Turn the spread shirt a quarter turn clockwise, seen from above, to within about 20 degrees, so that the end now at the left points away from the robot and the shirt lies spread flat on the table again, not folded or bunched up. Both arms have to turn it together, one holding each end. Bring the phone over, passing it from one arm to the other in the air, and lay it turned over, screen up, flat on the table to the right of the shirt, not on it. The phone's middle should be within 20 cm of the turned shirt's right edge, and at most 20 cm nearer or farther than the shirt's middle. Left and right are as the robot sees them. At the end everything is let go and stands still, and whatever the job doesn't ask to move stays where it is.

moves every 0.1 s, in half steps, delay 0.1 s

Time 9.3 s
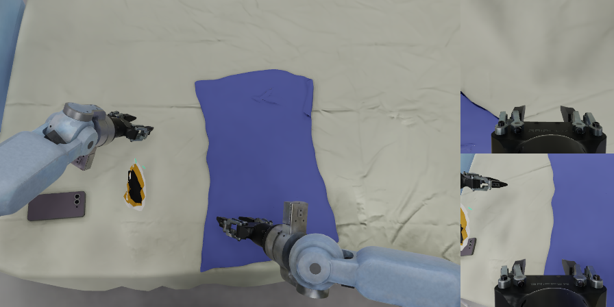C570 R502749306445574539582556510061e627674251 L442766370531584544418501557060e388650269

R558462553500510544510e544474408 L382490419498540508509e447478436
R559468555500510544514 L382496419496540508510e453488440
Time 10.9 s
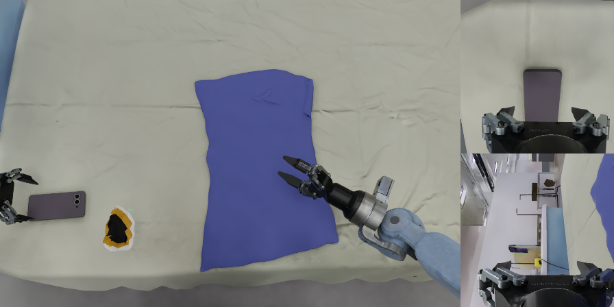C570 R529731332412500548499600498103e634676233 L380769317536593503494499600090e371646246

R502500502 L494498502
L494498502
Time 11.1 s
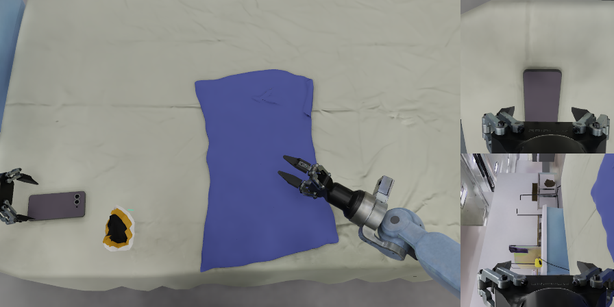C570 R529731332412500548499600498103e634676233 L380769317536593503494499600090e371646246

L496498502
hold
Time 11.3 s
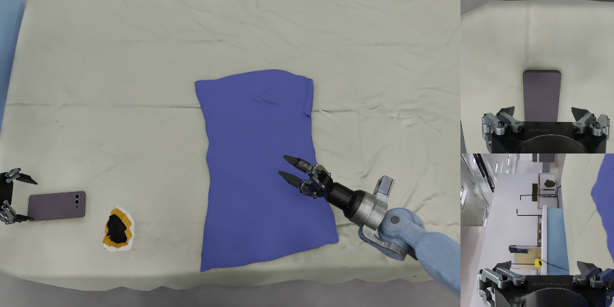C570 R529731333413500548499600498103e634676233 L380769317536593503494499600090e371646246

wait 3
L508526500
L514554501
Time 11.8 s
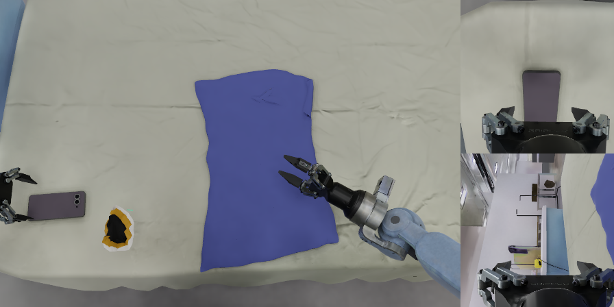C570 R529731333413500549499600498103e634676233 L379769318536593504493498600090e371646246

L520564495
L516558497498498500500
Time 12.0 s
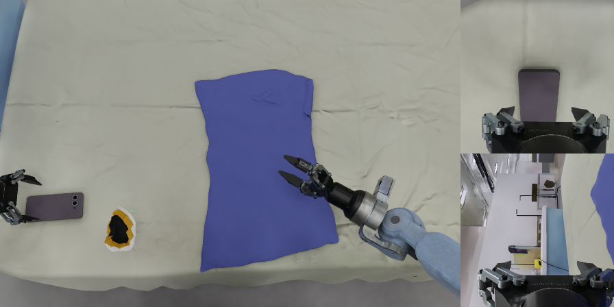C570 R529731333413500549499600498103e634676233 L381775318536593505493498600090e372648248

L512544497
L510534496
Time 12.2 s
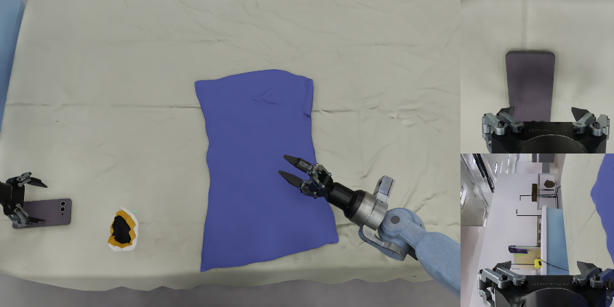C570 R529731333413500549499600498103e634676233 L382780318536593505492498600090e373650250

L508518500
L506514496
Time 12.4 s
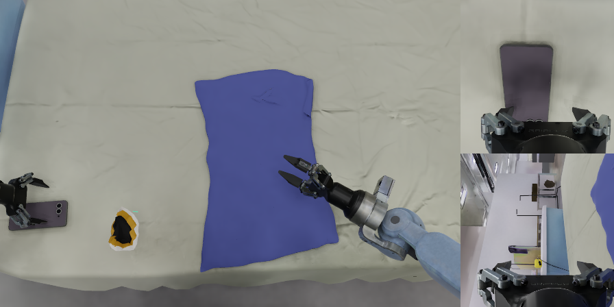C570 R529731333413500549499600498103e634676233 L383781318536593505492498600093e373651251

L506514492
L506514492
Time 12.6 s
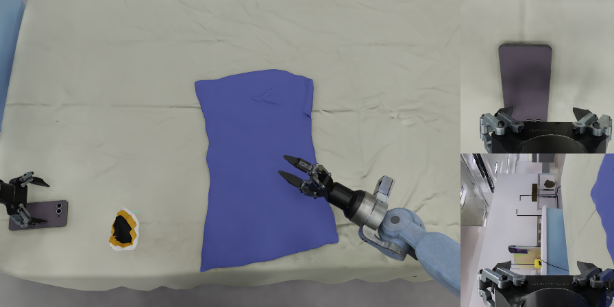C570 R529731333413500549499600498103e634676233 L383781319536593505492498600094e373652251

L506514492
L506514492
L506514492
L506514492
L506514492
L506514492
L506514492
L506514492
L506514492
L504486494
L500458496
L477450481
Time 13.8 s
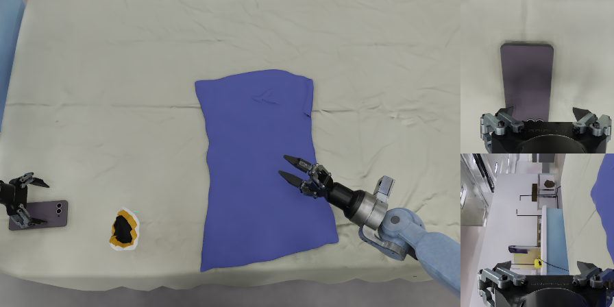C570 R529731333413500549499600498103e634676233 L383779318536593504492498600093e373650250

L455460468
L446494458
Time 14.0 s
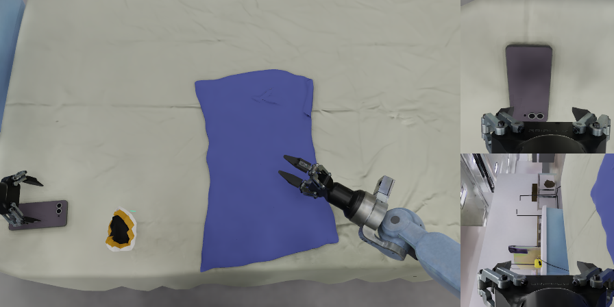C570 R529731333413500549499600498103e634676233 L379774316536593505492498600092e371648247

L451516470
L471534483
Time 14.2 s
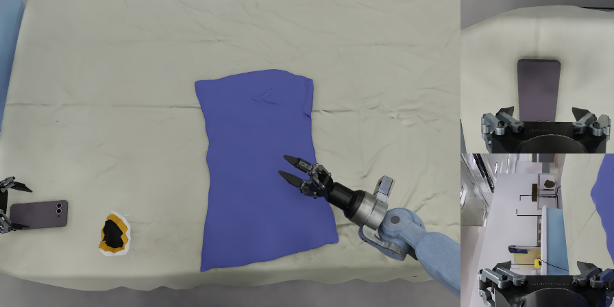C570 R529731333413500549499600498103e634676233 L374774313536593505492498600092e370648244

L488544491e504534510
L504542498e504534510
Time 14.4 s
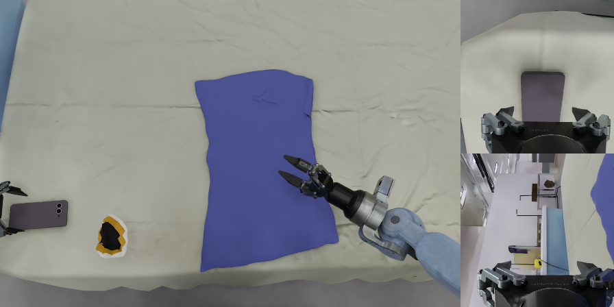C570 R529731333413500549499600498103e634676233 L371777311536593505492498600092e370650244

L504536500
L502520500
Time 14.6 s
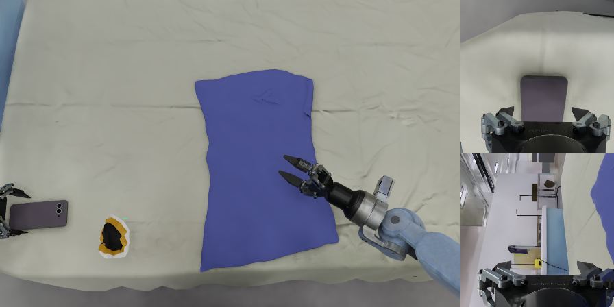C570 R529731333413500549499600498103e634676233 L371781311536593505492498600092e370653245

L502508500
hold
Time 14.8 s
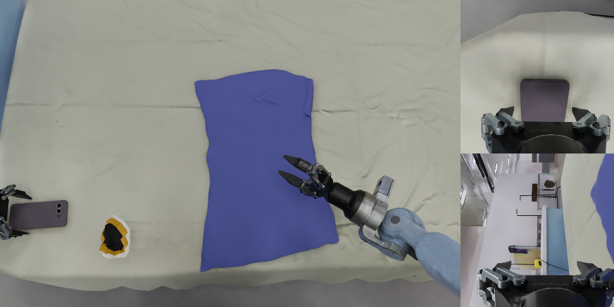C570 R529731333413500549499600498103e634676233 L371783311536593504492498600092e371655246

L504502500
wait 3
L502500500500500498460
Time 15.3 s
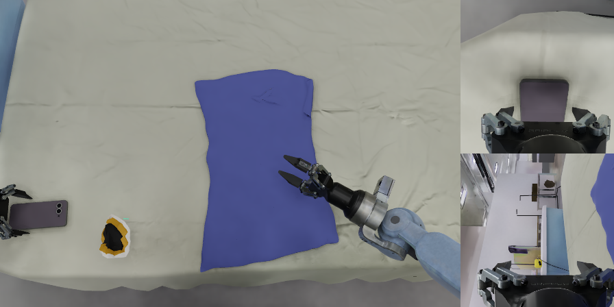C570 R529731333413500549499600498103e634676233 L371783311536593504492498600092e371655246

L502500500500500498460
L498498498500500500460
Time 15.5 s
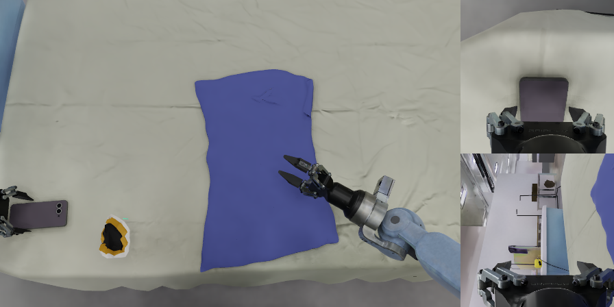C570 R529731333413500549499600498103e634676233 L372782311537593505492498600076e371655246

L496502494498500502460
L496502494498500502460
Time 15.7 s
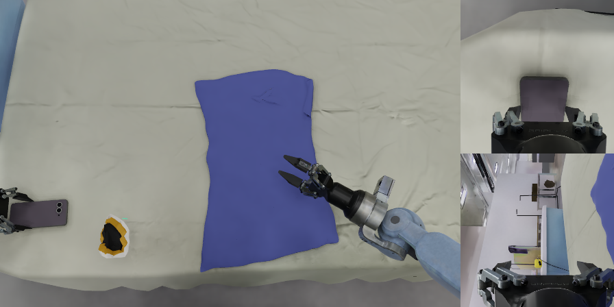C570 R529731333413500549499600498103e634676233 L372782312537593505492498600071e371655246

L496502494498500500460
L500476496
